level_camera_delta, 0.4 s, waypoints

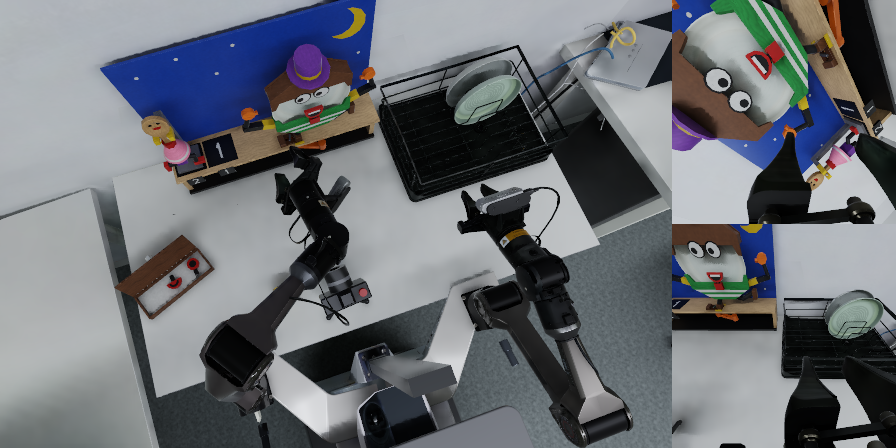R 283 811 299, -28 47 83, 94 -2 33, 35. L -104 815 365, -43 31 85, -49 71 -51, 67. Camera 1080, 0 96 28, 100 0 0

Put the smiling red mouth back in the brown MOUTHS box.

R500500500500500500499 L539497559480520552501
